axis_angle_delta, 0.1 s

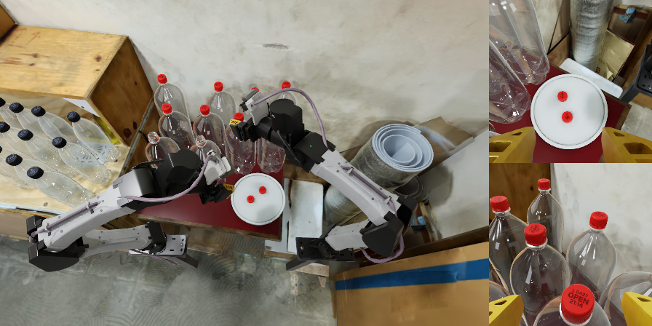R 316 7 379, 68 67 -30, 72 -69 10, 66. L 137 47 299, 36 -73 -58, -90 -44 1, 45. Camera -145 -4 913, 49 0 -87, 2 -100 1

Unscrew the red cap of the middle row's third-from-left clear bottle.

right position: 0.1 -0.5 -0.1; rotation: 0.21 -0.03 -0.98 2.1; gripper: 6.6
left position: 1.2 1.3 7.9; rotation: -0.74 -0.37 -0.57 6.1; gripper: 4.6
